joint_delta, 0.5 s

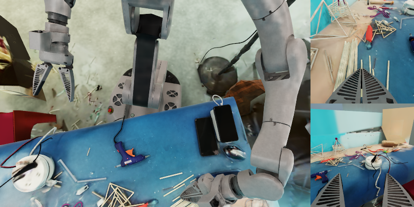R joints -144 5 8 -166 5 -24 6, 210 -261 180, 92 -1 -38, -2 -100 -2, 119. L joints 41 50 27 -80 -17 36 -54, 497 266 30, 42 -49 -76, -76 -64 0, 0. Base. Camera 300 120 765, -20 -3 -98, -16 99 0

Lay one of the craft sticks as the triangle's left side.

R500500500500500500500499 L498501498500496501497500 B500500500
